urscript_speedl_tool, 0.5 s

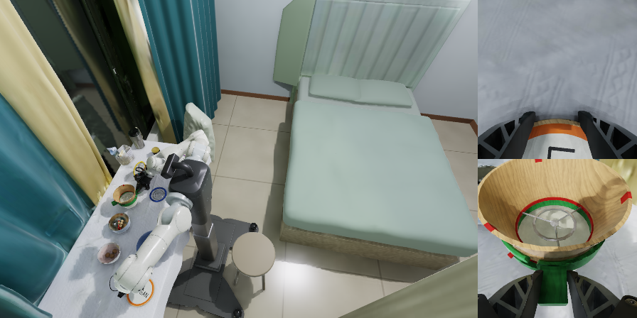R -670 1444 896, -59 71 -39, -54 0 84, 24. L -599 1506 332, -32 94 13, 40 1 91, 43. Camera 1519, 0 78 63, 100 0 0

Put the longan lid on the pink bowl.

speedl(in_tool([0.000, 0.000, 0.000, 0.00, 0.00, 0.00]), a=5) # right
rq_move(255) # right
speedl(in_tool([-0.050, 0.001, -0.019, 0.00, 0.00, 0.00]), a=5) # left
rq_move(119) # left
